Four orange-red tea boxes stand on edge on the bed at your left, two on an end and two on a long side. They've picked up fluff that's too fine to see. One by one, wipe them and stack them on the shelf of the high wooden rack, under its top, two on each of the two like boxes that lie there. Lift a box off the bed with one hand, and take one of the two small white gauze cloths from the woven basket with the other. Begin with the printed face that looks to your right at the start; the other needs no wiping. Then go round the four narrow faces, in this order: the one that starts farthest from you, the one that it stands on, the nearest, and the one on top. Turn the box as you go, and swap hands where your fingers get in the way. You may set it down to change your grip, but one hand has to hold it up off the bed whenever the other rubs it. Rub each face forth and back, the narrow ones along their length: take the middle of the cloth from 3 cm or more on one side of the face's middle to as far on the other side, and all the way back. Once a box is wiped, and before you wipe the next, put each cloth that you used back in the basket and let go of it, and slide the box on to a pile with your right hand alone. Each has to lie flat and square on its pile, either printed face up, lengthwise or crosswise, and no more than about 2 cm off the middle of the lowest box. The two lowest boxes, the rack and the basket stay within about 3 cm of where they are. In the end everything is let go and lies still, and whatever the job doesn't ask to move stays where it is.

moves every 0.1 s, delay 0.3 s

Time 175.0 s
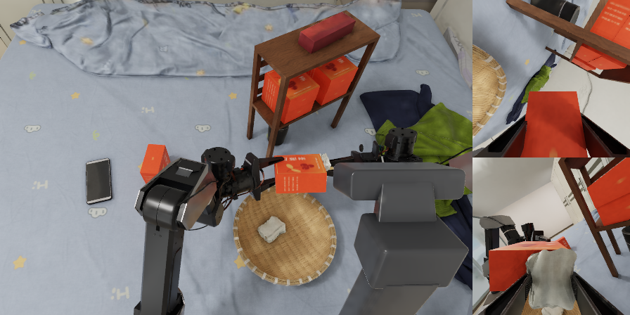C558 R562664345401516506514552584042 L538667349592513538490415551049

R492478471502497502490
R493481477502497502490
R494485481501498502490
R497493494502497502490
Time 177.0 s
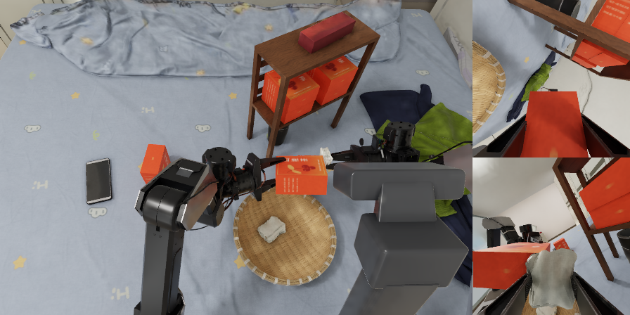C558 R567667353401514502509552585042 L539667348592512537490415551049

R507477474503511489490 L499506487495484507490
R503475470504511488490 L499505486495483506490
R501477469504511487490 L499505486495483506490
R495478469505511488490 L500505486495483506490
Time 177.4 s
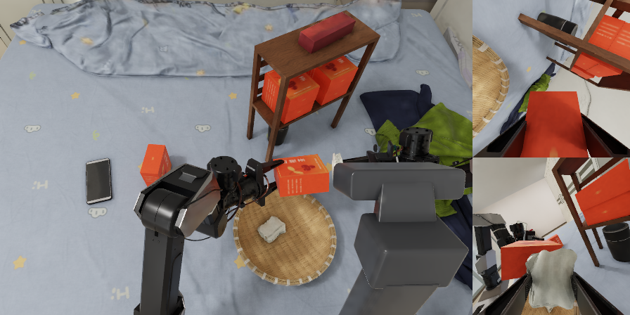C558 R571664347404526514525549583042 L538669347582520553487416553049

R492481471505512488490 L500505486495484506490
R488486472504511488490 L501505486495484506490
R485488474504511489490 L500507487495483506490
R482492477503510490490 L501506487495485506490
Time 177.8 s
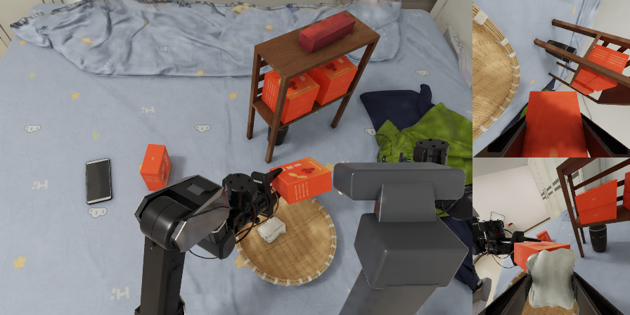C558 R571659337418545536554535577042 L537671342561532572479418554049

R482496479502507491490 L501507488495488505490
R487498486501503495490 L501503494498493503490
R488499492502502496490 L500500499500497501490
R490502496502504495490 L498502501
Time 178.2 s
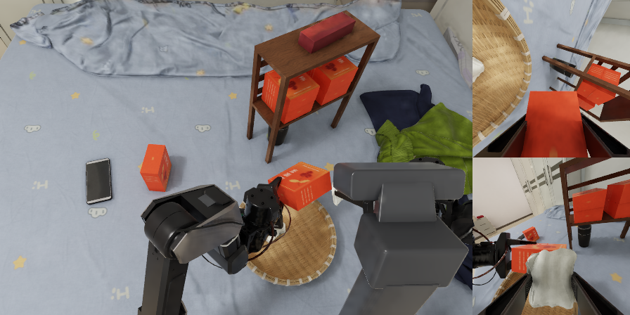C558 R566657329435556552571522567042 L537674337541542581474420554049

R488504494500503496490 L498502502
R493503496 L498502502
R495503499 L498502502
R496504503 L499502501
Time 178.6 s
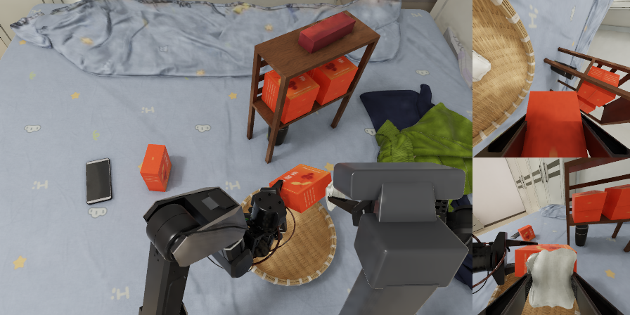C558 R563657327441557556576516563042 L538673336540542582474420554049

R495505504 L499502501
R495505505
R496504504
R498502503
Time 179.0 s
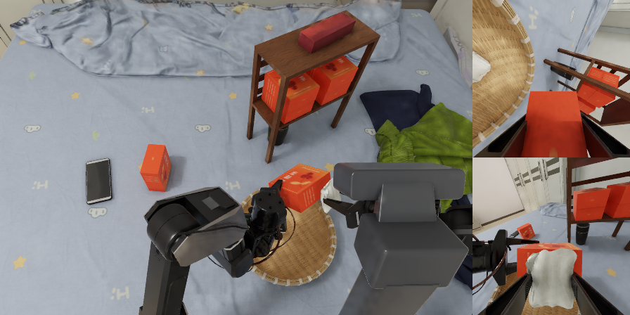C558 R561658327441558556576516563042 L537674337539542582473420554049

hold
hold
hold
hold
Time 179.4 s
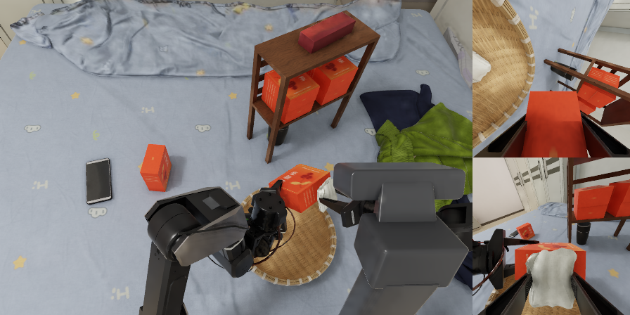C558 R560659328441558556576516563042 L537674337539542582473420554049

R486502494501501500490
R473504488502502499490
R476505488
R479506491
R478504494
R480504496
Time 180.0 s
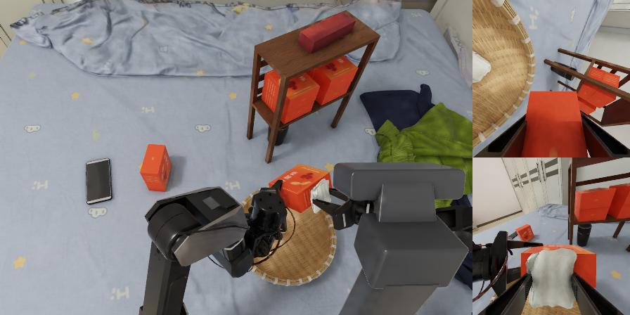C558 R553660325442558557577515563042 L537674337539542582473420554049

R487506499
R502506507
R513505512
R525506520
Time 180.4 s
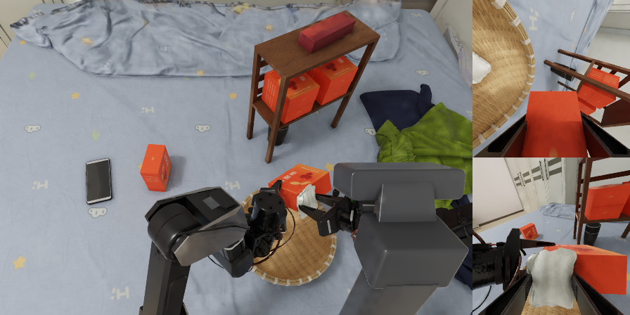C558 R547661324442558558577514562042 L537674337538543582473420554049

R532507525 L502498499
R526504521500504499490 L503497498
R526503520501504499490 L503497498
R528504521 L502498498
